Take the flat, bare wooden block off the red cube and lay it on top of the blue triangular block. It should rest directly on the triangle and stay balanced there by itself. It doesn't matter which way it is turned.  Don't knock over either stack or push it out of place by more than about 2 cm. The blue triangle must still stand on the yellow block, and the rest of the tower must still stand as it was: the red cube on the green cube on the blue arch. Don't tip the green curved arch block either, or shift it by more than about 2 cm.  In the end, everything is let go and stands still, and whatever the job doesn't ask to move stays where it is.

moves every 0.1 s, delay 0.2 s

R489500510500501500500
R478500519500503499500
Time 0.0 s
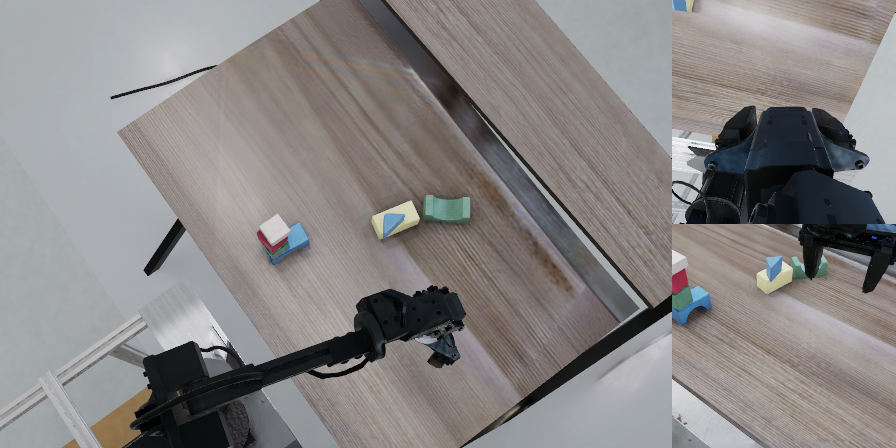C575 R521764280499600494423503564051

R481499517
R478500518501501500500
R474501521501504500500
R469501525501503500500
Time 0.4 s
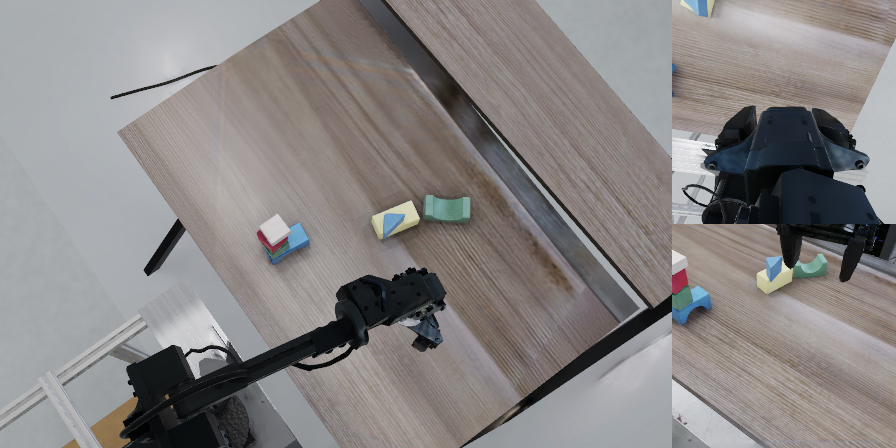C575 R516763285500600494425504566051

R478500518
R478501518501500500500
R473502521501503500500
R469501525501502499500
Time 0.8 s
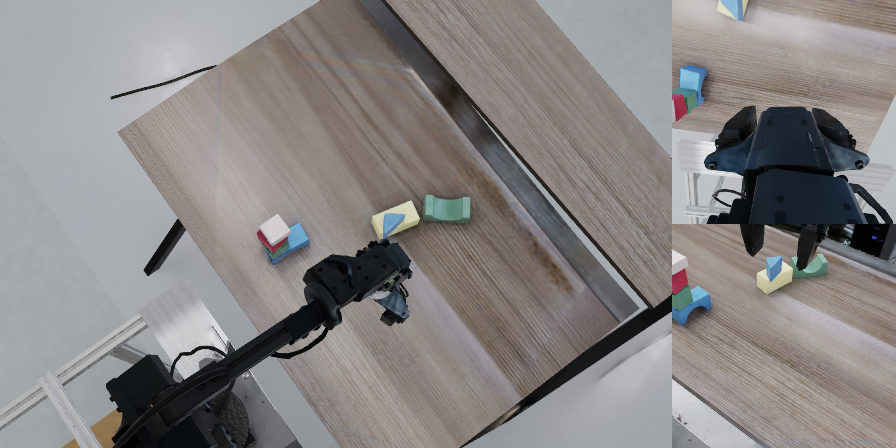C575 R507763293500600496428503570051

R478501518
R478502517501500500500
R473503520501504500500
R468502525501503500500
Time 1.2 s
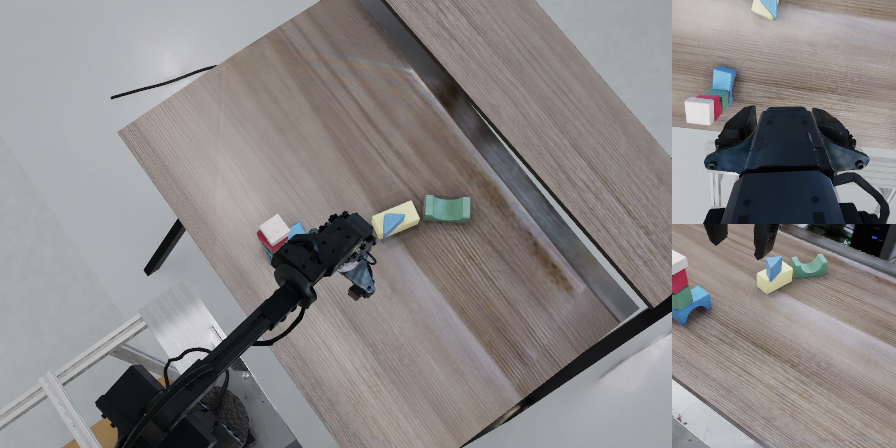C575 R498763301500600497431502573051

R478502518
R480504517501500499500
R480505519502503499500
R478505519502501499500
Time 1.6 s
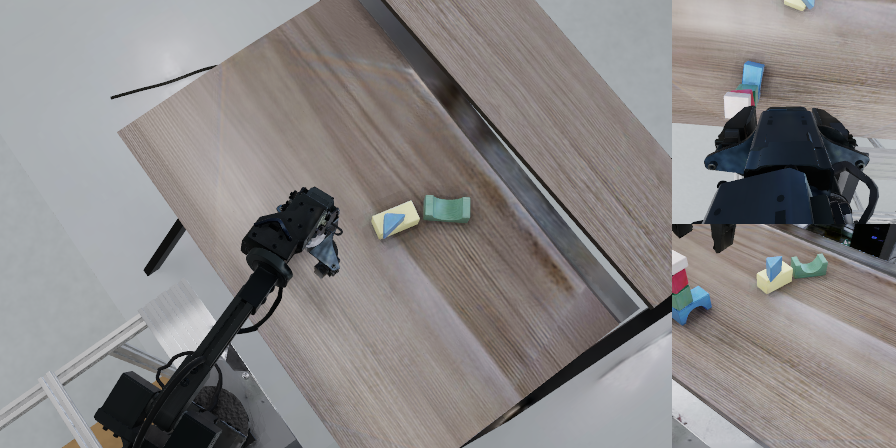C575 R488763308499600498435501576051

R482506516
R486505513500501499500
R492504509
R496506507
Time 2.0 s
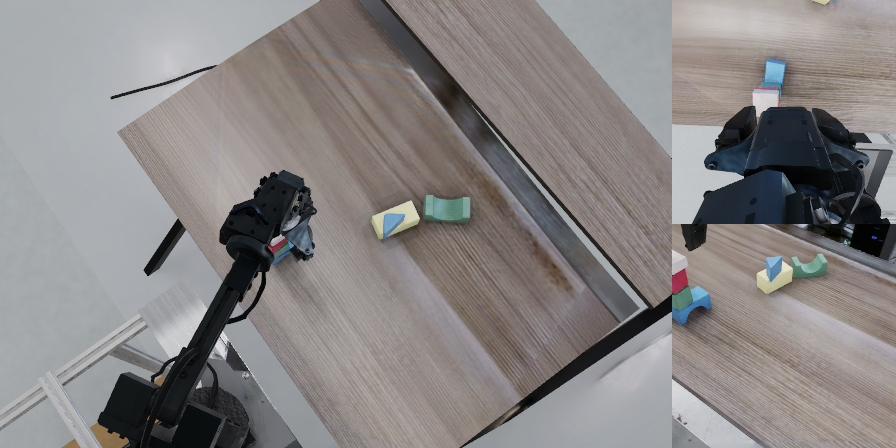C575 R481765313499600499437500578051

R498508506
R498509505
R497510504501501500500
R498510504
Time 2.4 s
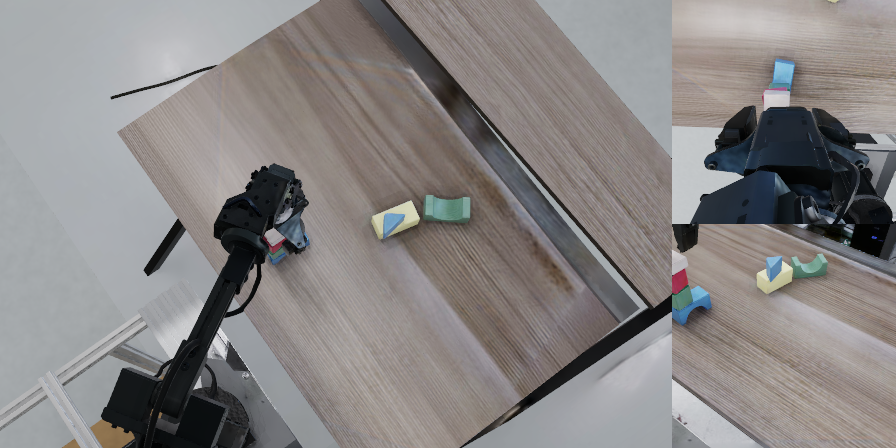C575 R479766315499600500437500578051

R497510502
R496511501
R497508501
R498505501
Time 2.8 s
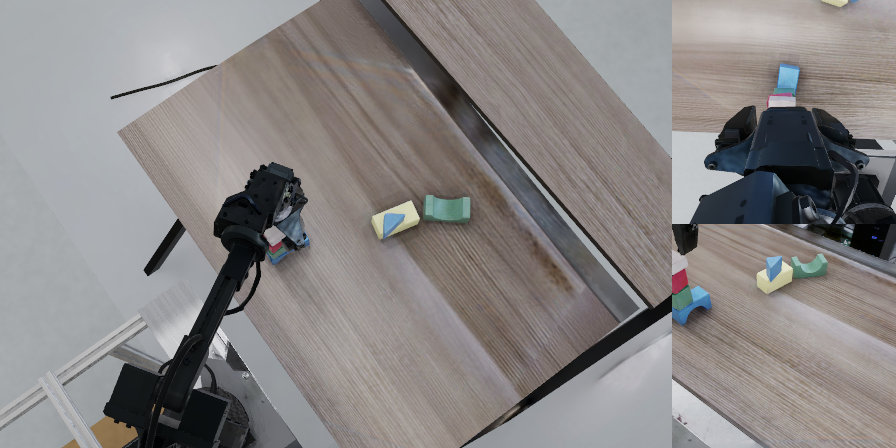C575 R479768317500600501438499578051

R498504501
R498504500
R499504500
R499503500
R499503500
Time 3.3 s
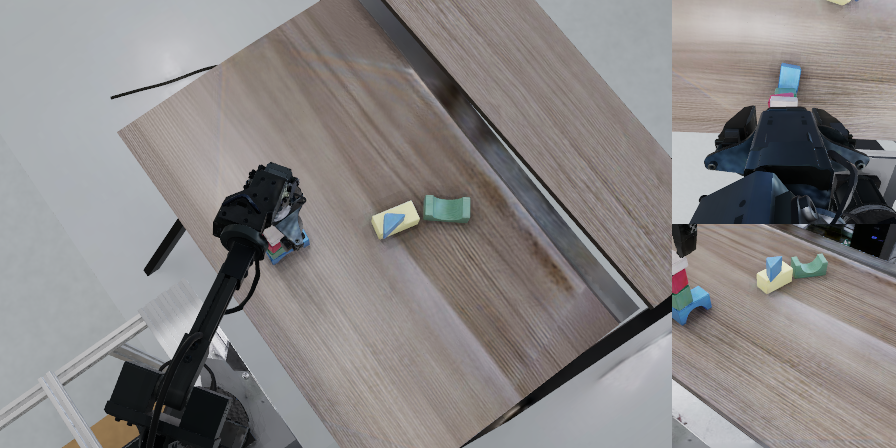C575 R479769317500600501438499578051

hold
hold
hold
hold
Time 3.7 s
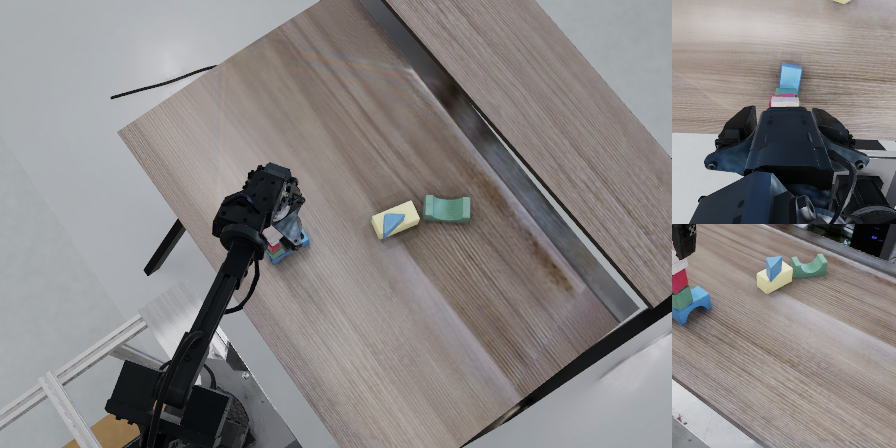C575 R478770317500600501438499579051

R499505499
R499508498
R498509498
R499508498
R499505499
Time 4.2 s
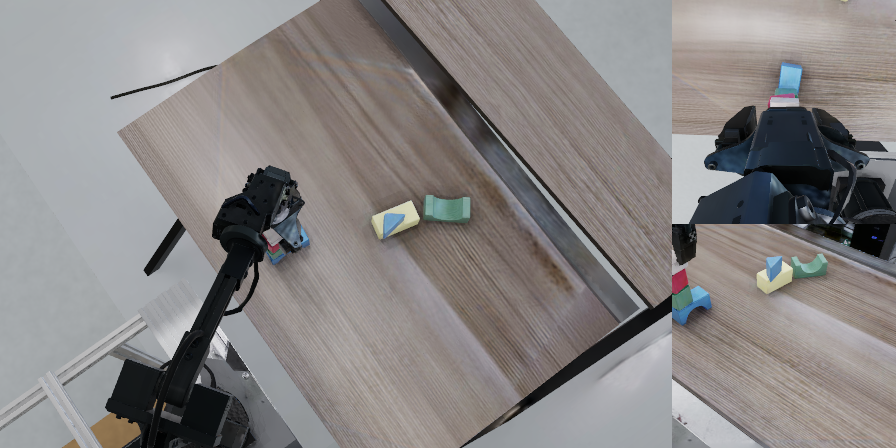C575 R478772317500600501438499579051

R500505500
R500506500
R500507500
R500505500
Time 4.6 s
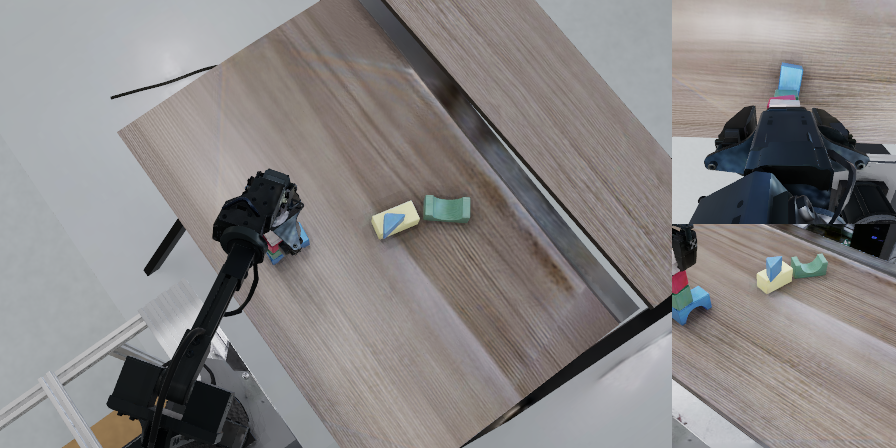C575 R478774317500600501438499579051

hold
hold
hold
hold
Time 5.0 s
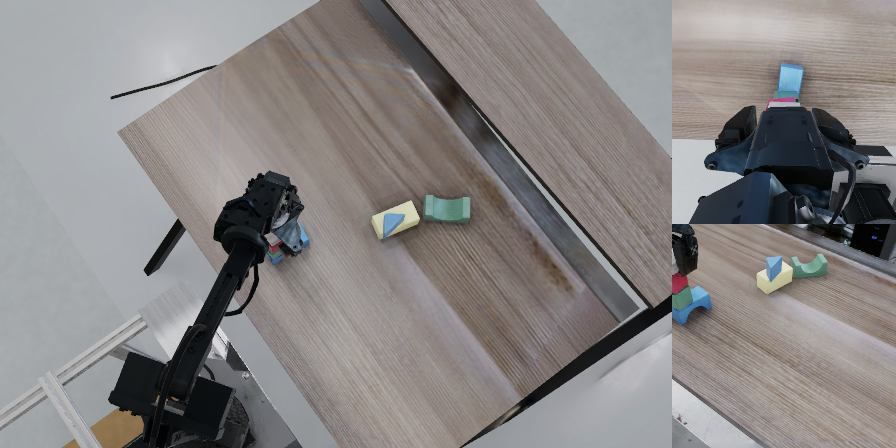C575 R478776317500600501438499579051

R500500500500500500468
R500500500500500500468
R500500500500500500481
R500500500500500500492
R500499500500500499492
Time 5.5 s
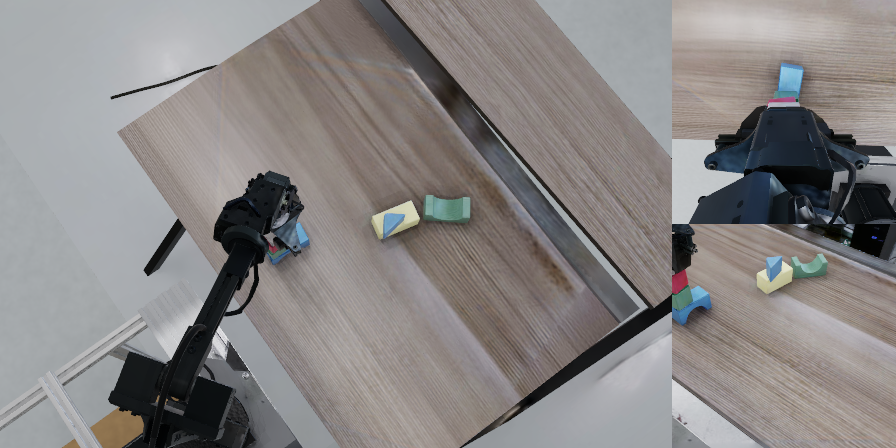C575 R478776317500600501438499579028

R500500500500500500492
R499494500
R501488499
R501479500
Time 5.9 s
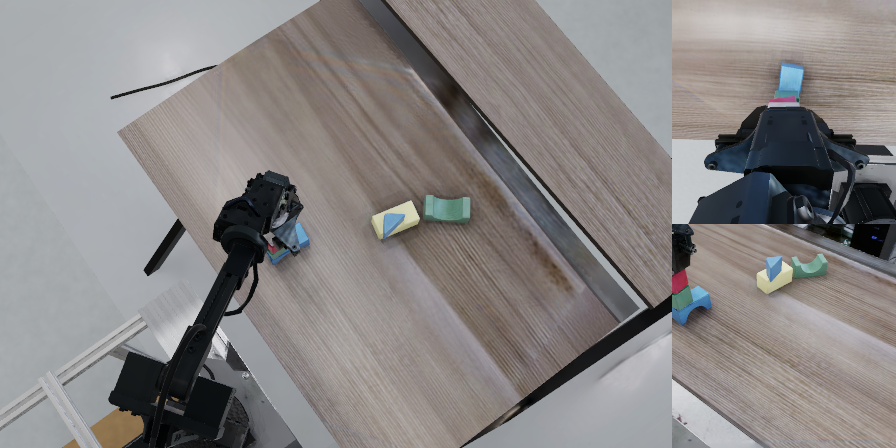C575 R477776317500600501439499579028

R500473500
R501478503
R501489502
R501495501
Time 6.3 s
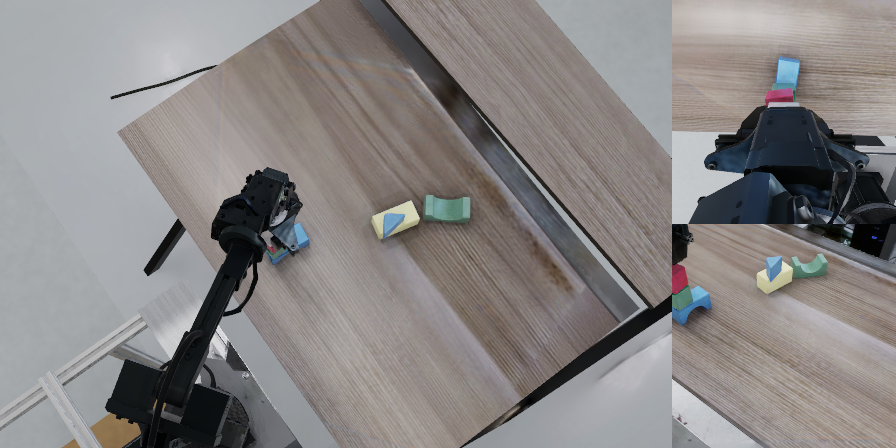C575 R477771316499600499439500579028

R501495501
R500495501
R500495501
R500496501
R500497500
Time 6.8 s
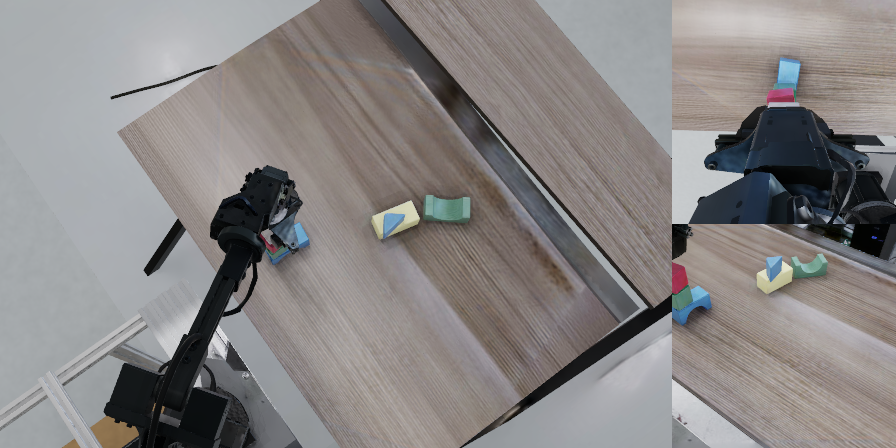C575 R477770316499600500439500579028

hold
hold
hold
hold
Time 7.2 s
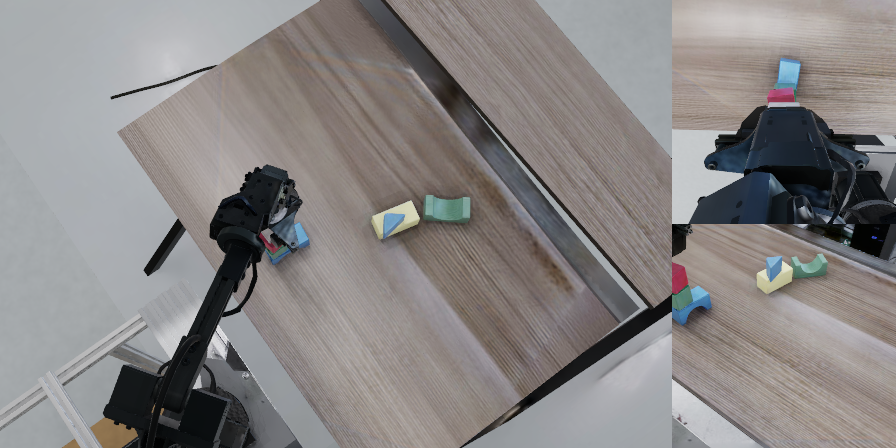C575 R477769316499600500439499579028

R512499502500496500490
R524498503500492500490
R534498505500490500490
R539502504498490500490
R535503503498493500490
R535504502498493501490
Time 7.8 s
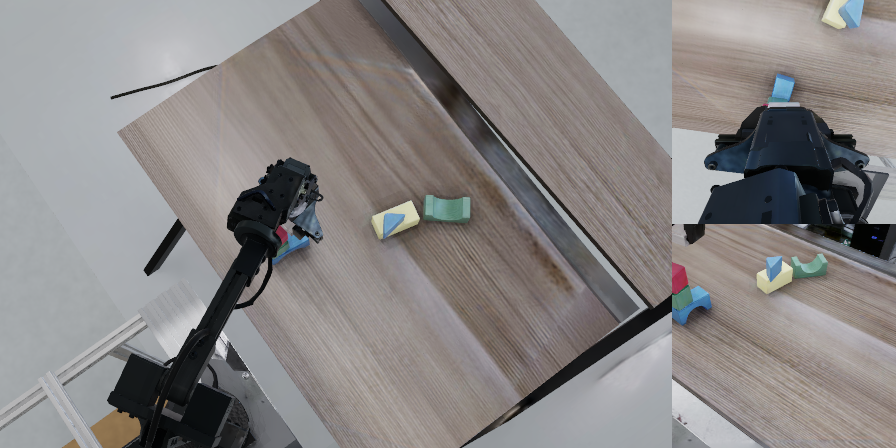C575 R485767318500600502428499569028

R537504503499490501490
R536504503499492501490
R535507502499493501490
R537509503499490501490
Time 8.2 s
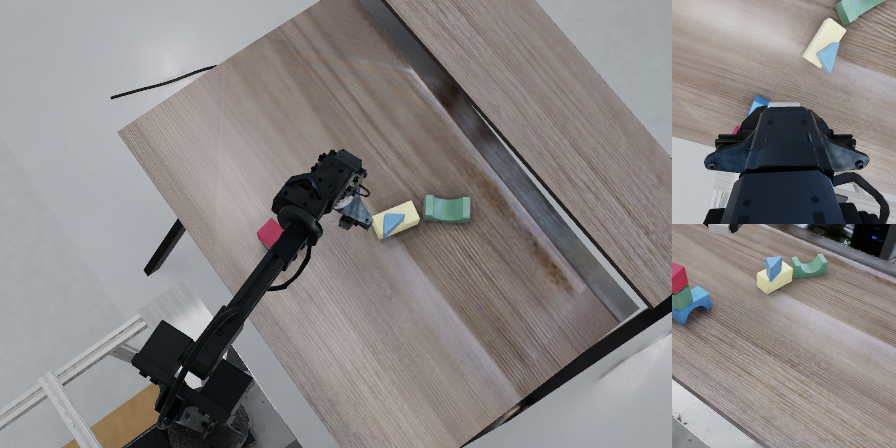C575 R499766320501600502418500557028

R534510502498492501490
R525518500498493501490
R516523499499492501490
R512523499499493501490
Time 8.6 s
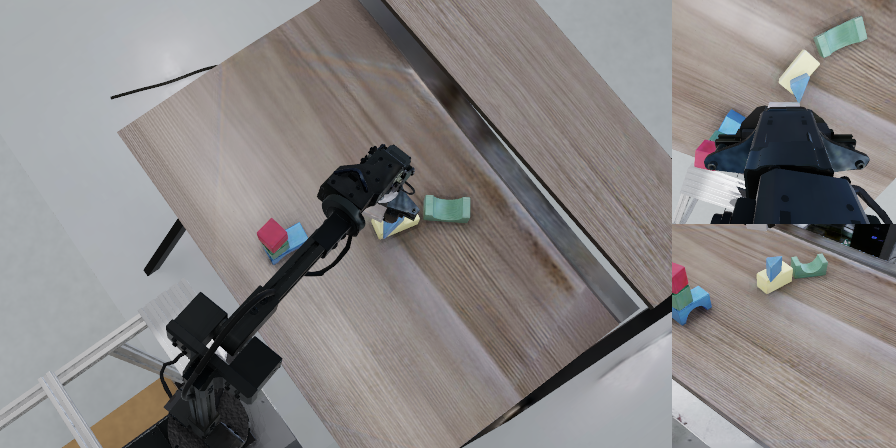C575 R511768322501600501411500545028

R511519500500495500490
R509516500500497500490
R506514499
R505513499500499500490
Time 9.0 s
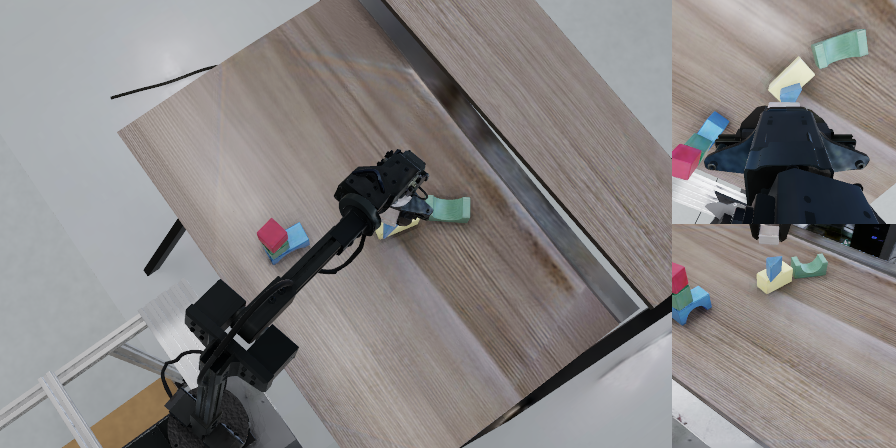C575 R514774322500600500406500535028

R504512498
R503513498500499500490
R503513498500499500490
R501513498
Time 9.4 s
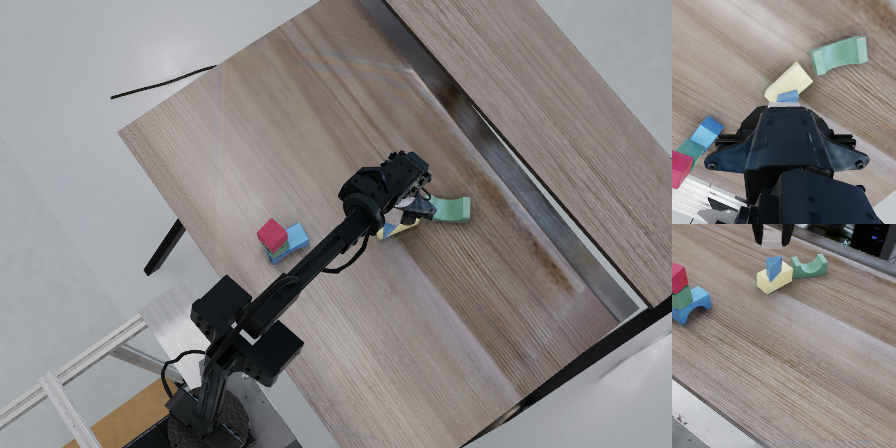C575 R516777323501600501406501533028

R501511497
R501508497
R501507497
R501506497
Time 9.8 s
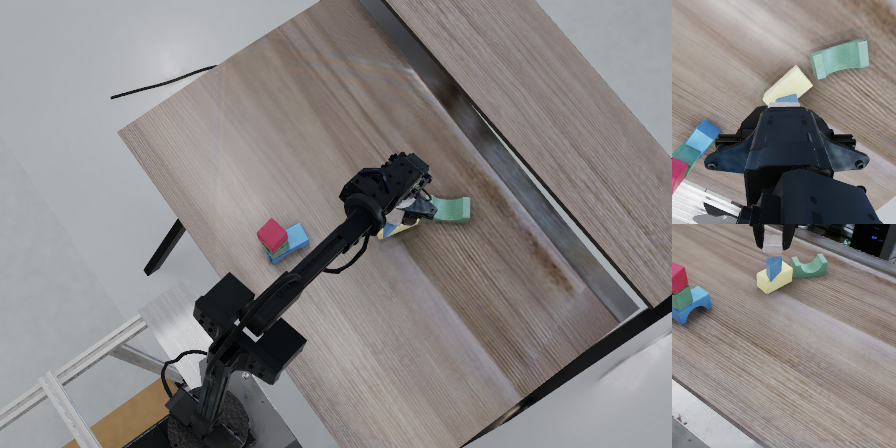C575 R516778323501600501405501533028

R501506497
R501507497
R501505498
R501502498
hold
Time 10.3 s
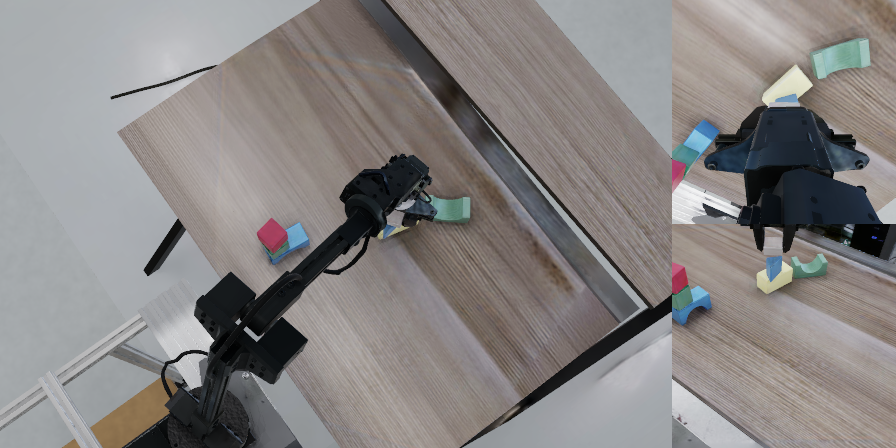C575 R516780323501600501406501533029

hold
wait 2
R500503500
R500507500
R500508500
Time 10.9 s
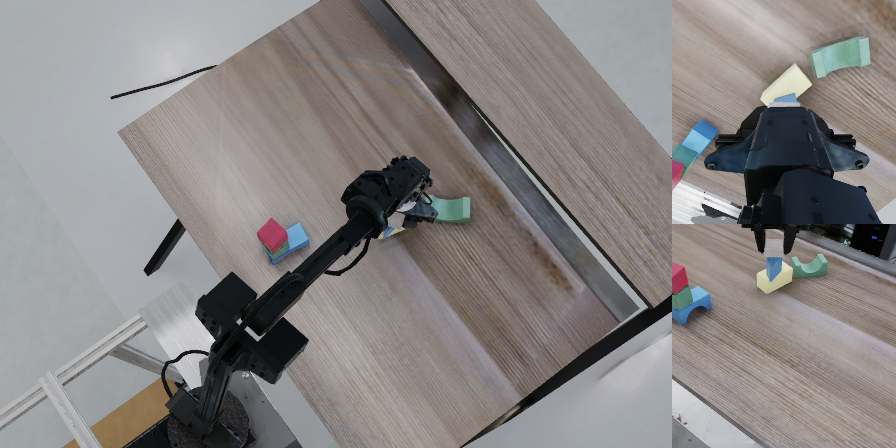C575 R516780323501600501406501533029

R500506500
R500505499
R500504500
R500503499
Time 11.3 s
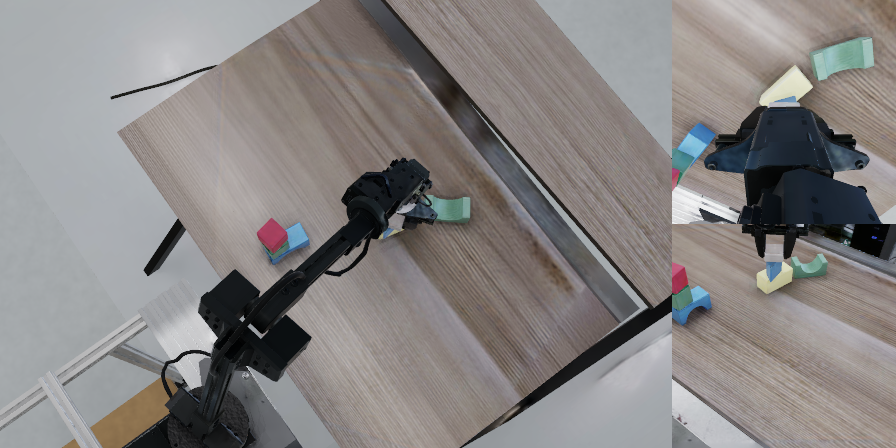C575 R516782323501600501406501533029

R500502500
hold
hold
R500501500500499501524
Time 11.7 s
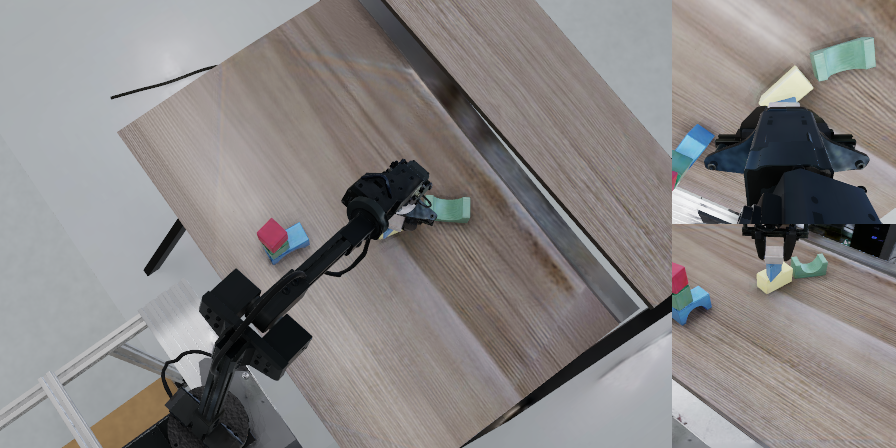C575 R516783323501600501406501533029

R500501500500499501524
R500500500500500500516
hold
hold
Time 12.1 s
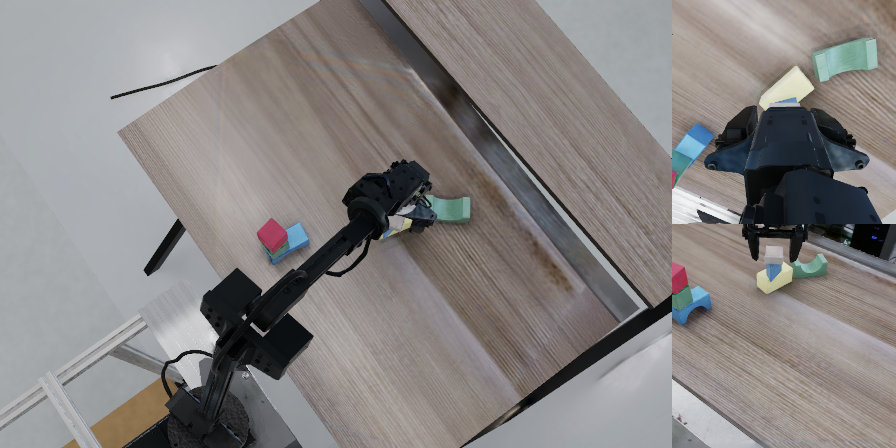C575 R516784323500600501405500532050

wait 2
R500490500
R500480500
R492464502
R485451505
R483462509
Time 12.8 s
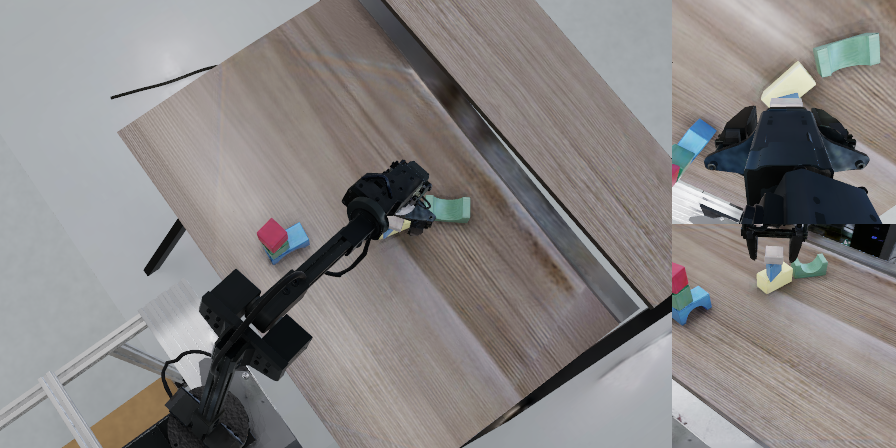C575 R515782322498600498405499532050

R484480509
R485492507
R487495504
R488494503
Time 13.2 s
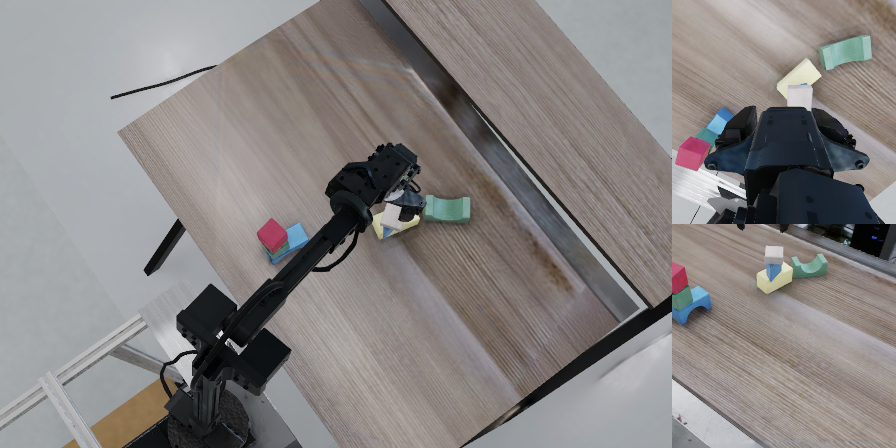C575 R511770324500600501405500532050

R489495503
R488496503
R488496502
R489496501
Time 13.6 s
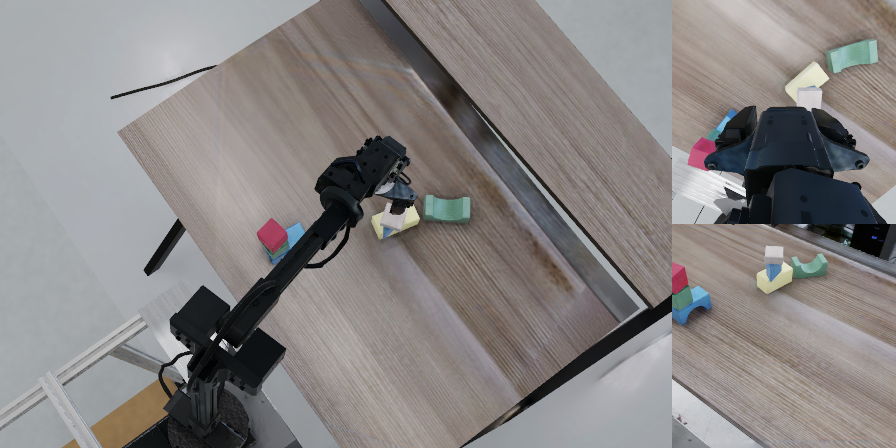C575 R509769326501600502405500532050

R493497500
R495497499
R496498499
R496498499
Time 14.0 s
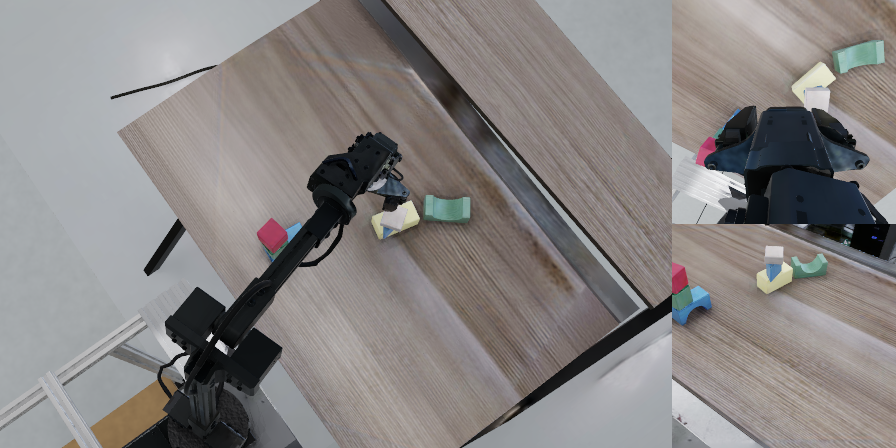C575 R507768326501600502405500532050

R496498499
R497498500
R498499500
hold
hold
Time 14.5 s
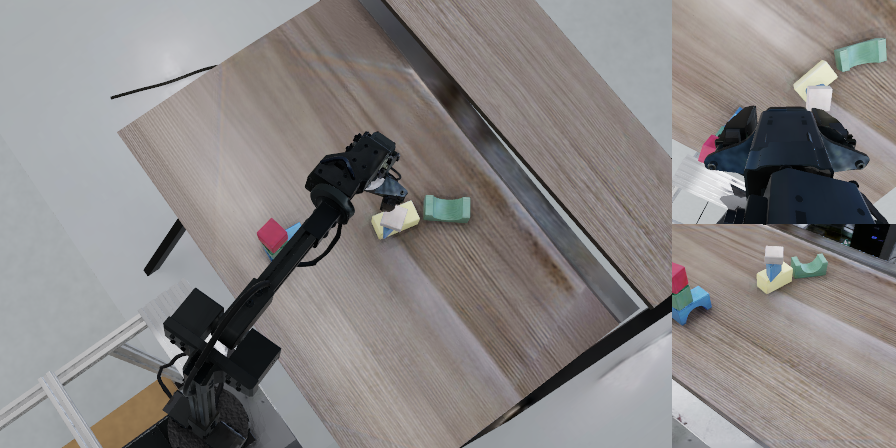C575 R506768326500600502405500532050

hold
hold
hold
hold
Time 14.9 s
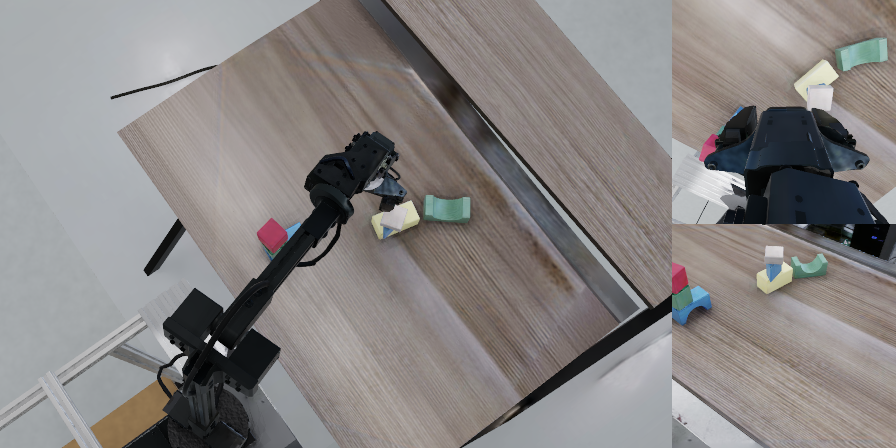C575 R506768326500600502405500532050

hold
hold
hold
hold
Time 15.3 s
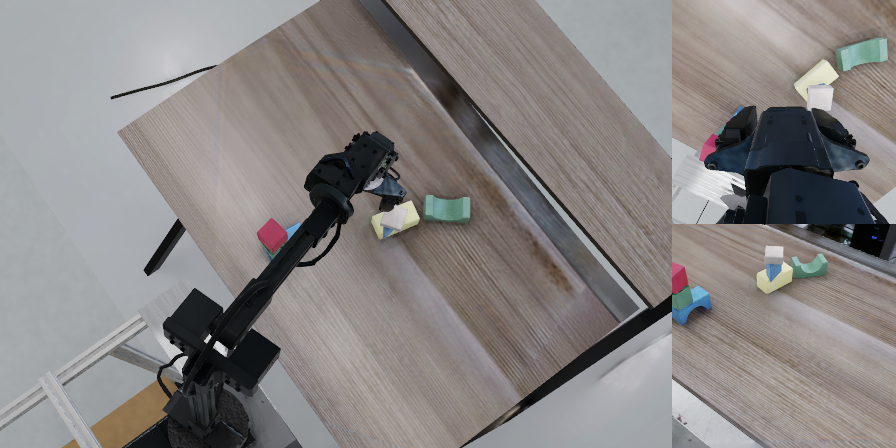C575 R505768326500600502405500532050

hold
hold
hold
hold
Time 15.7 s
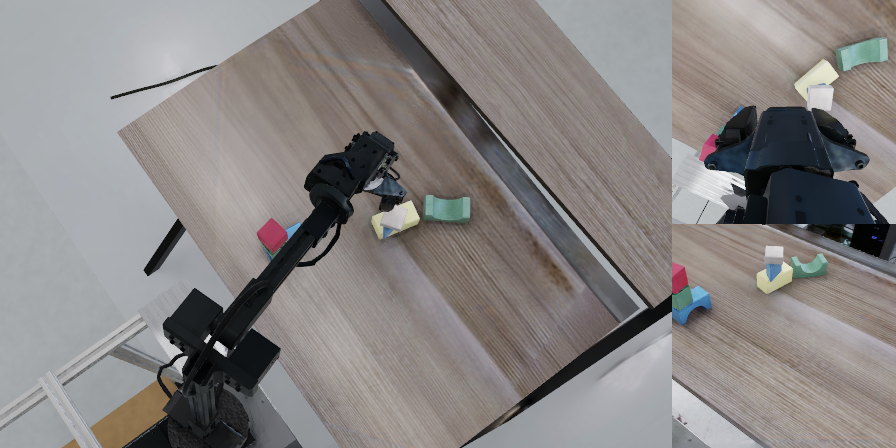C575 R505768326500600502405500532050

done
